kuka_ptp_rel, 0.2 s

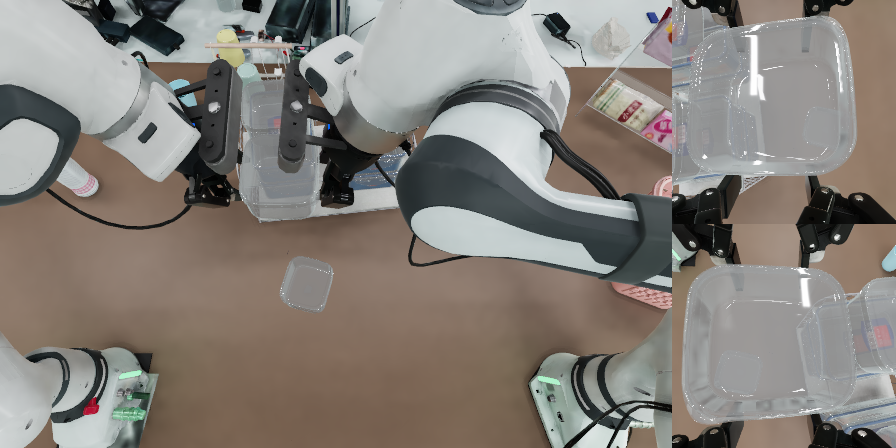R joints 67 -5 -5 -107 2 122 -29, 286 26 435, 14 33 -93, 99 0 15, 57. L joints -39 -33 -9 -134 -14 121 49, 286 154 435, 14 -34 -93, -99 -1 -14, 57. Camera 1 4 909, 40 1 -91, 1 -100 0

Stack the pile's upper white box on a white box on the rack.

R: PTP_REL {A1 -2.10, A2 5.77, A3 -2.17, A4 12.59, A5 3.24, A6 -7.60, A7 -7.52}
R: GRIP(56.3)
L: PTP_REL {A1 2.41, A2 4.32, A3 1.39, A4 8.74, A5 1.55, A6 -4.64, A7 -0.55}
L: GRIP(56.8)
